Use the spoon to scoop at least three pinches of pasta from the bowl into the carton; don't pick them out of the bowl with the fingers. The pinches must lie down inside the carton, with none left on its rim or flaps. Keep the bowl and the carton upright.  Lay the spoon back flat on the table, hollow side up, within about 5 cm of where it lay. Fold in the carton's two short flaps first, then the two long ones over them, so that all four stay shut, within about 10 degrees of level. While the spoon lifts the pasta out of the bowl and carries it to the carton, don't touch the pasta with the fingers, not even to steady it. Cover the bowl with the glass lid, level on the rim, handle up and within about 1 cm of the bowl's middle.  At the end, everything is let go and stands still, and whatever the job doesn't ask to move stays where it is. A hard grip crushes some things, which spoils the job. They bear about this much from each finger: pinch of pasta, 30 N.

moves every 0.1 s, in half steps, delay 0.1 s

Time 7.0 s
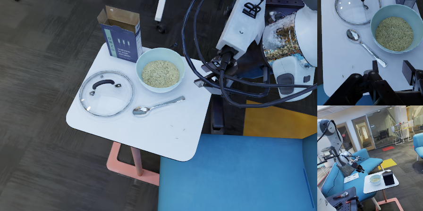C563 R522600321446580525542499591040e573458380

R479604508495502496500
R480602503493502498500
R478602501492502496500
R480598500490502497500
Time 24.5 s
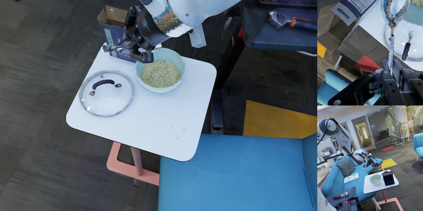C563 R475598342439575525521546413010e569462380

R494516519488520524491
R493516515488520524491
R494518512488520521491
R493514510492514516491
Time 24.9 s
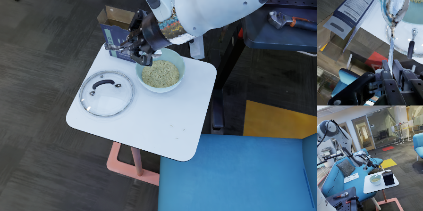C563 R475601343435571528506541409010e570464377

R491510509494506512491
R490504510497502510491
R491502511498500507491
R493500510
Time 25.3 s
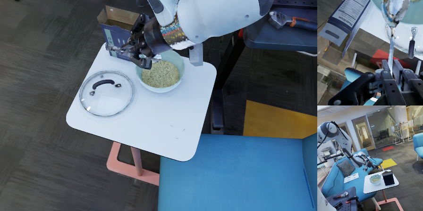C563 R475602343433569529501539408010e570466375

R493500510
R494502509
R495502511
R495502511
R495502511
R495502511
R495502511
R499502508
